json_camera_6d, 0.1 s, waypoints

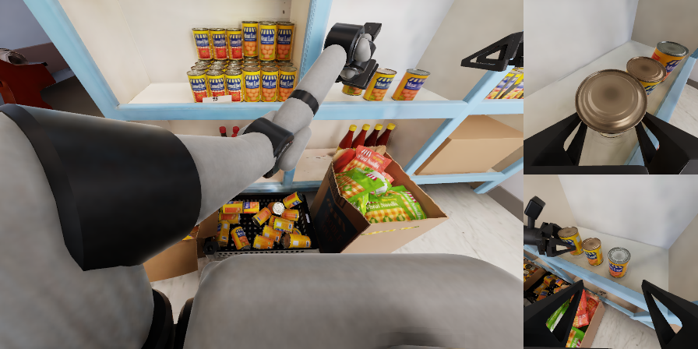R 543 -291 420, -44 -26 86, 87 -34 35, 89. L 307 -311 543, 59 -15 80, 74 49 -46, 64. Base. Camera 234, 1 -70 -72
{"right": {"position": [0.543, -0.291, 0.420], "rotation": [-0.202, -0.905, -0.375, 0.874, -0.339, 0.348], "gripper": 0.089}, "left": {"position": [0.307, -0.311, 0.543], "rotation": [0.319, -0.861, -0.396, 0.744, 0.486, -0.459], "gripper": 0.064}, "base": [0.000, 0.000, 0.000]}

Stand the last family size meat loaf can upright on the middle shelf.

{"right": {"position": [0.543, -0.291, 0.420], "rotation": [-0.204, -0.904, -0.375, 0.877, -0.339, 0.340], "gripper": 0.090}, "left": {"position": [0.307, -0.302, 0.552], "rotation": [0.321, -0.863, -0.391, 0.743, 0.485, -0.460], "gripper": 0.023}, "base": [0.000, 0.000, 0.001]}
